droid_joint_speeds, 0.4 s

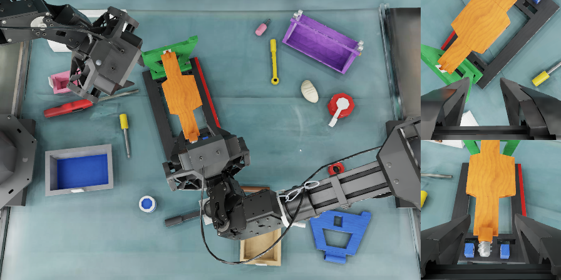R joints 17 33 3 109 -74 -59, 40 28 107, 85 30 -43, 33 -94 0, 47. L joints 29 -14 34 -17 46 71, 136 143 170, 2 -44 -90, -84 48 -26, 33. Camera -155 2 783, 26 0 -97, 1 -100 0

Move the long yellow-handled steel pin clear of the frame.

[-0.05, -0.32, 0.48, -0.07, 0.10, 0.15, 0.27, -0.07, 0.03, 0.04, 0.11, 0.10, 0.21, 0.50]
